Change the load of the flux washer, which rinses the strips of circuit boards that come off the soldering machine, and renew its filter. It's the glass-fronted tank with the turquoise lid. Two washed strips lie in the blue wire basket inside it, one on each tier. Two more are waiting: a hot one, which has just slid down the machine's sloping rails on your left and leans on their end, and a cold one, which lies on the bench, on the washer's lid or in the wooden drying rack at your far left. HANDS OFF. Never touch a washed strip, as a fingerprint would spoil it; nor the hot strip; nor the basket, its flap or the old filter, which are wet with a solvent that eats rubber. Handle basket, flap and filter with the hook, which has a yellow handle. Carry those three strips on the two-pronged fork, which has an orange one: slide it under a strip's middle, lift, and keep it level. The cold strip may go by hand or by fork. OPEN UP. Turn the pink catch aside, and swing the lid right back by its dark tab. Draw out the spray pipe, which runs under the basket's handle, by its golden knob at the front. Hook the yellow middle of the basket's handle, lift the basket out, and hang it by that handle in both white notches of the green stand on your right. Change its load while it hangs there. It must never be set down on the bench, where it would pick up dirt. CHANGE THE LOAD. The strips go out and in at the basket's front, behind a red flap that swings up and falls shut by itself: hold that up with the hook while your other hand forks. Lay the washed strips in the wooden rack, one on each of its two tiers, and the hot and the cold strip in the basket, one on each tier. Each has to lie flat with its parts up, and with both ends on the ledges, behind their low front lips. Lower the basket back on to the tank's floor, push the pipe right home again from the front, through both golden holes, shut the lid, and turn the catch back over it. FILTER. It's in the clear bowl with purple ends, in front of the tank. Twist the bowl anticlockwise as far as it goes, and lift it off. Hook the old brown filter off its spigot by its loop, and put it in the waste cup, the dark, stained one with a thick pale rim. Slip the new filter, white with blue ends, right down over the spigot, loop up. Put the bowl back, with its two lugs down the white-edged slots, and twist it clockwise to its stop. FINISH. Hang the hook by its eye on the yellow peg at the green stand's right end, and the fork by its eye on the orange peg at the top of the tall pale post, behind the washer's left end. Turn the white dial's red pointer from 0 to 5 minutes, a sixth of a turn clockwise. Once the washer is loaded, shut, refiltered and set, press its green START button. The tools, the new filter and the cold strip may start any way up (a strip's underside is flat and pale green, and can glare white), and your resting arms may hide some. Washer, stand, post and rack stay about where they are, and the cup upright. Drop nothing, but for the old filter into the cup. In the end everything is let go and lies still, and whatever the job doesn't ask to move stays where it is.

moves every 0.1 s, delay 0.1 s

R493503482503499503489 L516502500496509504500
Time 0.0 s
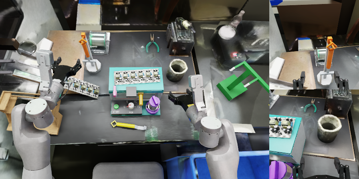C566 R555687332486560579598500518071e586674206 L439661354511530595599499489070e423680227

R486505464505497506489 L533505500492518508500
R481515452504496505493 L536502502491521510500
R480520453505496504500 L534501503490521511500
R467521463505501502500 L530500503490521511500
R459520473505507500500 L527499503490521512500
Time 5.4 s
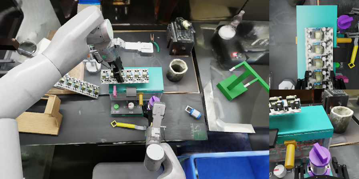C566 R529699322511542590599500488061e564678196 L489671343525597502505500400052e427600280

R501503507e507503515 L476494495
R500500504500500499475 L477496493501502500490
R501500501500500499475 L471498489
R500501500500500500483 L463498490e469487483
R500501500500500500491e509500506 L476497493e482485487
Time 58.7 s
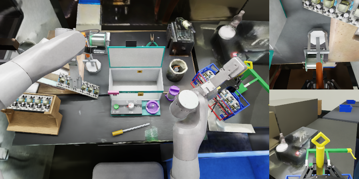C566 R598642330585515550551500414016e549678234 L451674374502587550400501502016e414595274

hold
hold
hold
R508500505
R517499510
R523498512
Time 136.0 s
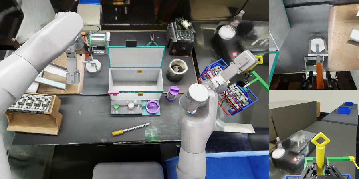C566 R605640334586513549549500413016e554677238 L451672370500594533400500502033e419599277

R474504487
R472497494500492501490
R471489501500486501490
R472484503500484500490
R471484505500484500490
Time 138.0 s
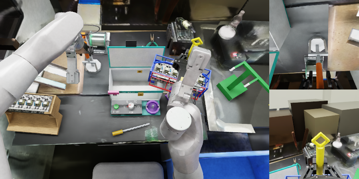C566 R549625341531514594595500469016e554677238 L451672370500594533400500502033e419599277

R469496507500491500490
R465497508500489500490
R468497507500490500490
R469499508500492500490e507495512
R466502509500491500490e510494514
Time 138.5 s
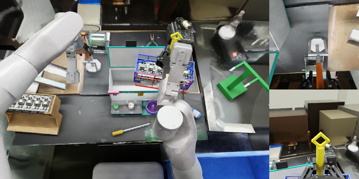C566 R533623343515514598599500485016e555676242 L451672370500594533400500502033e419599277

R470502508500492499490
R472507508500494499490
R471511509500495500490
R472513508500495500490e509496508
R484507505500497500490e510496508
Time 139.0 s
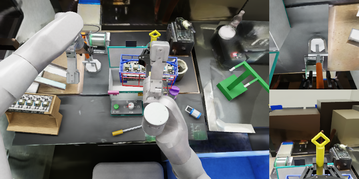C566 R517627347502514599600501498016e558674246 L451672370500594533400500502033e419599277

R490506504500498499490
R490507504
R488510504500498500490
R489508503
R492506503
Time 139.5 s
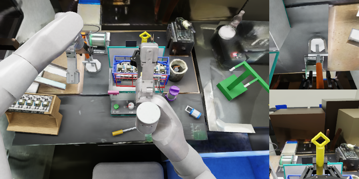C566 R512630349499513599600500501016e560673248 L451672370500594533400500502033e419599277

R493505503e503497505
R493504502500499500490e504497505
R494504502
R494505502
R495504502
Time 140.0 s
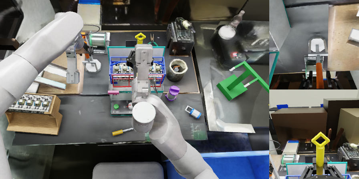C566 R509632350498513599600500502016e561672249 L451672370500594533400500502033e419599277

R497501501
hold
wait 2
R499504499500499500490
R500508499
R501513499
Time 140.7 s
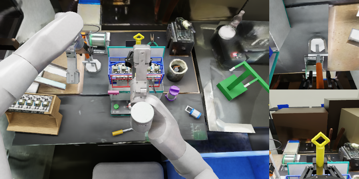C566 R508634350497513599600500503016e561672249 L451672370500594533400500502033e419599277

R501515499
R500519500
R500521500
R500527500
R501532500
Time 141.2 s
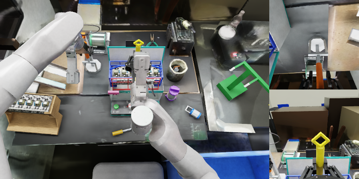C566 R508641350497512599600500503016e565674246 L451672370500594533400500502033e419599277

R501536499
R501535499
R501535499
R501533500
R501523499
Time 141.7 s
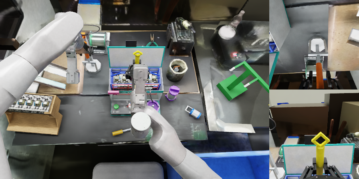C566 R508656350497513599600500503016e569675241 L451672370500594533400500502033e419599277

R501519499
R500517500
R500519500
R500513499
R501510499
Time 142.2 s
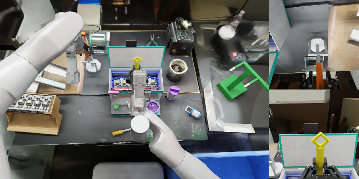C566 R508665350497513599600500503016e571676238 L451672370500594533400500502033e419599277

R500509500
R501509500
R500509499
R500509499
R500510499
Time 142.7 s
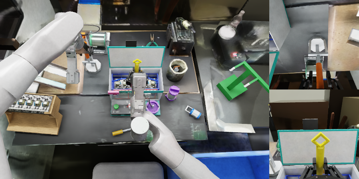C566 R508668350497513599600500503016e571676237 L451672370500594533400500502033e419599277

R500510499
R500508499
R500506499
R500505499
R500505499
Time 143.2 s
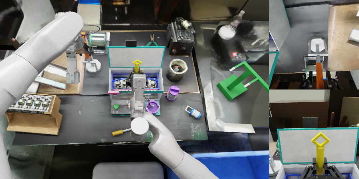C566 R508669350497512599600500503016e571676237 L451672370500594533400500502033e419599277

R500504500
R500502500
hold
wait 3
R500500494 L499500485
R500500488 L498500471
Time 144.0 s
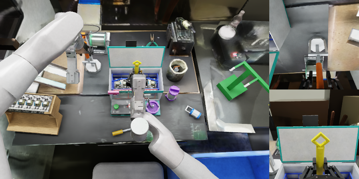C566 R508670350497513599600500503016e572676237 L452672369500594533400500502033e418599276

R500501485 L497502463498495498500
R501501485 L499504462496490497500
R501487490 L503509465494484494500
R500473496 L507513468493479492500
R500462500 L508516467493477492500
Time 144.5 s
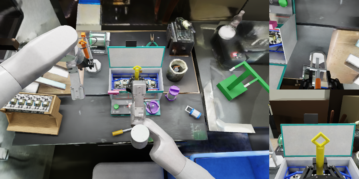C566 R508668344497514599600499503016e573677233 L453674352502596528402507483033e407596271

R501460501 L510518464493478492500
R523474494501505501490 L511520463492478491500
R545488486501510501490 L512519463492478491500
R555501482500512500490e511505467 L511518464493478492500e490500493
R555503481500512500490e508505463 L510517465493478492500e490500492
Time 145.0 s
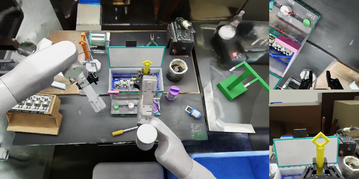C566 R522655340508512599600500492016e575677230 L461684333509598517423518439033e401599267

R555507480499512501490 L507515468493478492500
R556507481499513500490 L509515469493477491500
R556508481499512500490 L512517466493477491500
R555509481500512500490e506498462 L513518463493477491500
R555512480500512499490e501498460 L517521460493477491500
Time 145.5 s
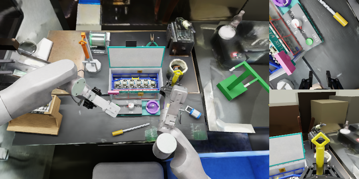C566 R547658332526513596596500474016e581677216 L466690319518598513454519413033e396602263

R554516479498513501490 L520523457493478491500
R554516479498513500490 L522523456492478491500
R554514480500514500490 L521523458492478491500
R554515480500514500490e492497471 L518520465492479490500
R554515480499515500490e485498473 L515518469491478490500
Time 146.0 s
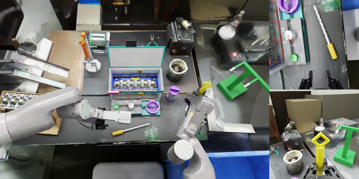C566 R574663323547513588588501453016e583675201 L476700300529595512497513401033e390615259

R555518479498516501490 L512515475491477490500
R555516479499516500490 L511513476491478489500
R554515480499516500490e484501487 L505508486495488494500
R554515481499516500490e479503491 L500505493498497498500
R554517480500516500490
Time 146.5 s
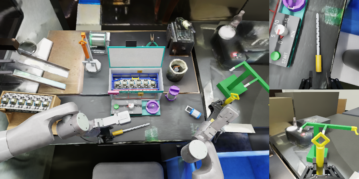C566 R601670314568514572573500431016e578674192 L482706290539591512529500404033e386628252

R554516481500516500490 Le500492502
R554516481499516500490 Le500490504
R554514482500516500490e487506508 L498500502
R533508489500509500490e488505506
R511503496500503501490
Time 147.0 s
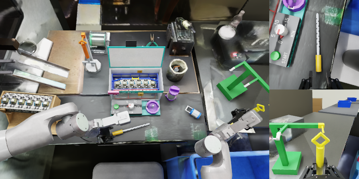C566 R626678306584514552553500415016e573676193 L481706290539591512529500404033e386627252

hold
hold
hold
hold
hold
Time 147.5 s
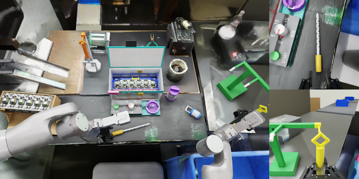C566 R627678306585515551552500414016e572676193 L481706290540591512529500404033e387626253

hold
R509500505501501498490 L504508501
R518499510501501497490 L507516503500500501500
R520500511 L509521501
R516500508 L508519500
R510500505 L505514499
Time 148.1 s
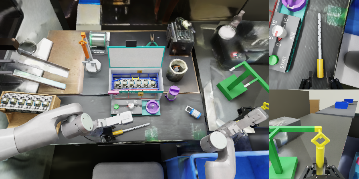C566 R633679309585513551551499414016e574677196 L484711292539591512529501404033e389629255

R508502504 L504510499
R508503505 L503508499e505498507
R508504504 L503507499e505496506
R507502503 L500503500
R507501503
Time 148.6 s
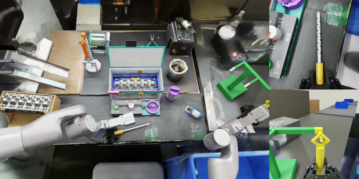C566 R637680311585512551551499414016e576677199 L486716292539591512529500404033e391629258

R507501503
R504502502 L501500500500500501467
R502505501 L501500500500500501467
R501503500500500500521 L501499500500500500478
R500502500500500500521 L500499500500500500485e500495502
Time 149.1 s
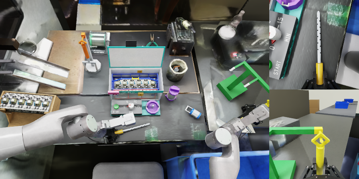C566 R639681312585512550551499414018e576677200 L486716292538592512529500404015e392629258

R499500500500500500518 L500500500500500500485e500495502
L499500500500500500485
hold
hold
hold
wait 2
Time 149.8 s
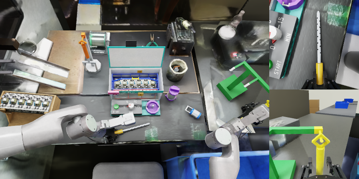C566 R639681312585512550551500414035e576677199 L486716292538592512529500404015e392628258

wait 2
R484498491 L500488500
R467496482 L500475500
R462501492494492499500 L508474500498492495490
R466507504489485499500 L515481498495484491490
R474507512486482498500 L517488493493482490490
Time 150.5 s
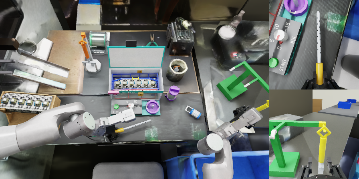C566 R626681310580515558559492420035e576675193 L488707291543589513540494409015e390628256

R478508515485481498500 L519489492493482489490
R480507516484480499513 L519489492492482489490
R479508516484480499513 L518490492492482489490
R480506515485481499508 L517490493493481490490
R480507515485481499500 L516491491492481490490
